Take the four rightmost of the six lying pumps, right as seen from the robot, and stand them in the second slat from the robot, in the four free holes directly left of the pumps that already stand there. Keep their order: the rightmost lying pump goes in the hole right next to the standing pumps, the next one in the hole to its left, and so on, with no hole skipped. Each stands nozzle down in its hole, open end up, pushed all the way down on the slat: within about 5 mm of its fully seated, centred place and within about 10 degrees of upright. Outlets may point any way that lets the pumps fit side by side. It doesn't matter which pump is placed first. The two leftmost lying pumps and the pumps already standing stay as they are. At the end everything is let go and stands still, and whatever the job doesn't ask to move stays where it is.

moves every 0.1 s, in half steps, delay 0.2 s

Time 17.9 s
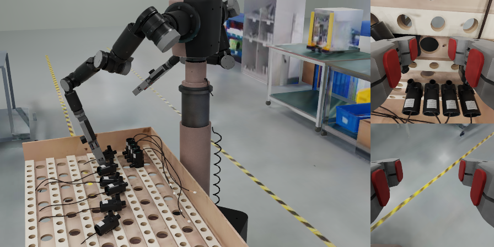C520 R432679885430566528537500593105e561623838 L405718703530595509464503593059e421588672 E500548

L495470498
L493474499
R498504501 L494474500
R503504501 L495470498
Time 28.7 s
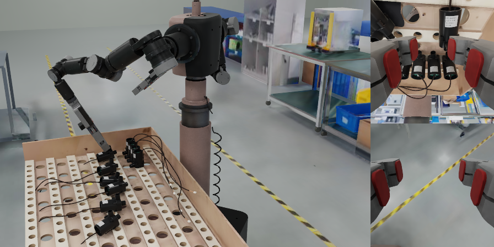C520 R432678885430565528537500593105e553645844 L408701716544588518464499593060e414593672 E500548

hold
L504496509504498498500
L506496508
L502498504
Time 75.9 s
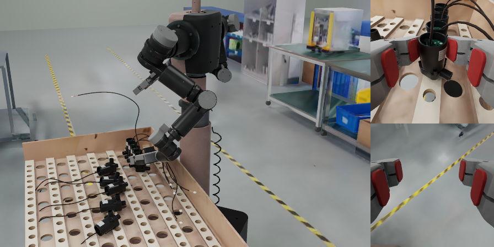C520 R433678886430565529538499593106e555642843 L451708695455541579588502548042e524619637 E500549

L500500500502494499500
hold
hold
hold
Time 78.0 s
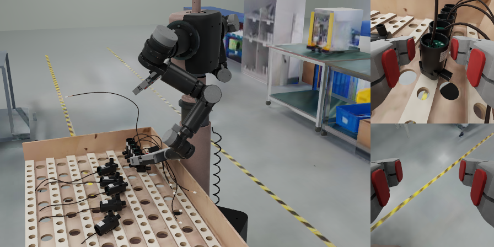C520 R433678886430565529538499593106e555642843 L452708695446541574581501559068e528616645 E500549

hold
hold
hold
hold
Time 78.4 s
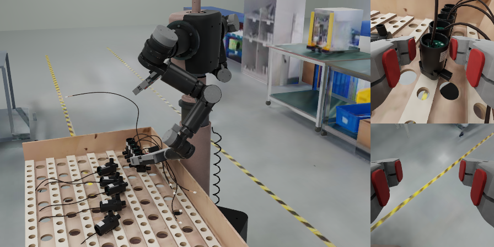C520 R433678886430565529538499593106e555642843 L452708695446541574581501559067e528616645 E500549

hold
hold
hold
hold
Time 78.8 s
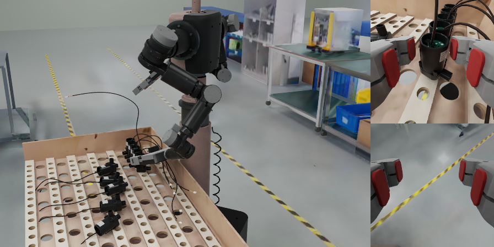C520 R433678886430565529538499593106e555642843 L452708695446541574581501559068e528616645 E500549

hold
hold
hold
hold
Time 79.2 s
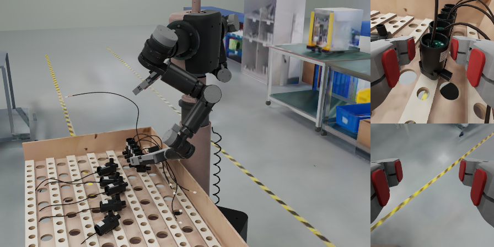C520 R433678886430565529538499593106e555642843 L452708695446541574581501559067e528616645 E500549

hold
hold
hold
hold
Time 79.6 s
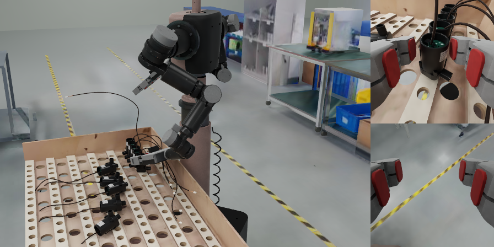C520 R433678886430565529538499593106e555642843 L452708695446541574581501559067e528616645 E500549

hold
hold
hold
hold
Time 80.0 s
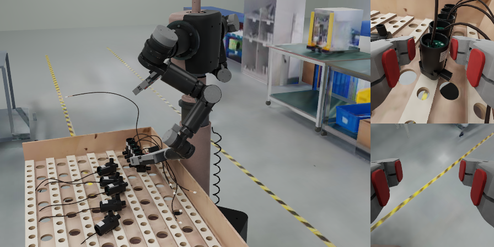C520 R433678886430565529538499593106e555642843 L452708695446541574581501559068e528616645 E500549

hold
hold
hold
hold
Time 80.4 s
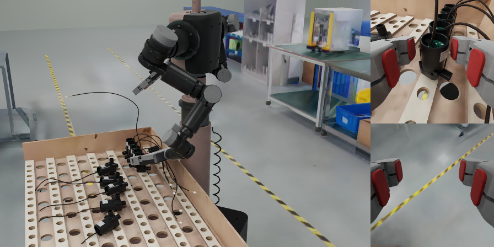C520 R433678886430565529538499593106e555642843 L452708695446541574581501559067e528616645 E500548

hold
hold
L501488497
L500476496
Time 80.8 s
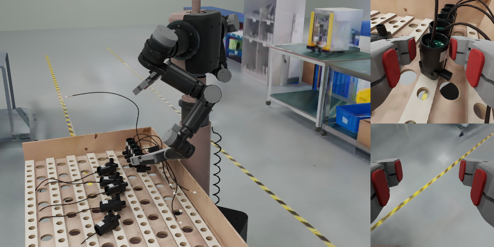C520 R433678886430565529538499593106e555642843 L452708695446541574581501559067e529616645 E500549

L501472493
L501474493
L499476492509498485500e515478474
L496474491516496471500e510480457
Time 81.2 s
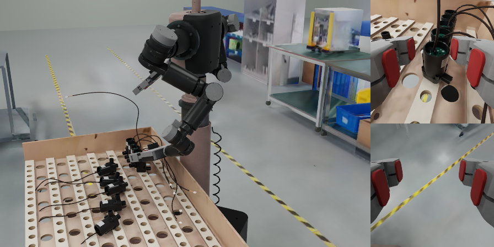C520 R433678886430565529538499593106e555642843 L451703694446541574581502558068e530614644 E500549

L500484496510500483500
L497488497508500483500
L491482493514496472500
L487480490514498468500
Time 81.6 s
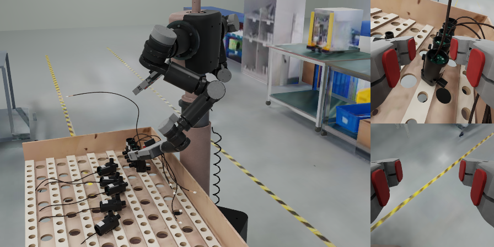C520 R433678886430565529538499593106e555642843 L450699693450542576578485560066e532611639 E500549

L485484491513498469500
L483488492510498467500
L483488492509498466500
L482490493507500466500
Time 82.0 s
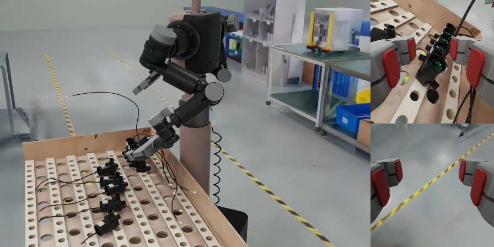C520 R433678886430565529538499593106e555642843 L447695691458545579570460559068e530611631 E500549

L482492493507500466500
L480494493506500467500
L477496492503500466500
L477498492498500466500
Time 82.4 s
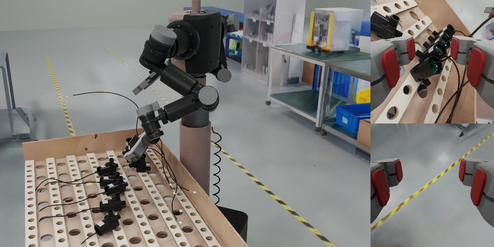C520 R433678886430565529538499593106e555642843 L444694689470550581554439557067e523612620 E500549

L478498494497500467500e444518461
L479498496494500466500e437518464
L473498494494498466500
L473500494490498467500
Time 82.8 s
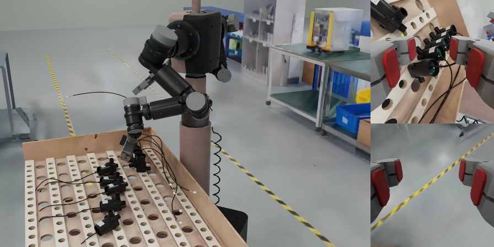C520 R432678885430565529538499593106e555642843 L440693687483556581535427558067e512615610 E500549

L476502495489498468500
L476502495487496469500
L475504493485496470500
L476504495482494473500
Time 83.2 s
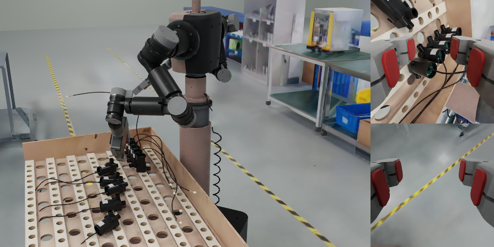C520 R432678885430565529537499593106e555642843 L435694686497565576513425564068e496617601 E500548

L476502495479492472500e415500488
L479502496480492474500e413498494
L473504498479492476500
L477506497477490477500
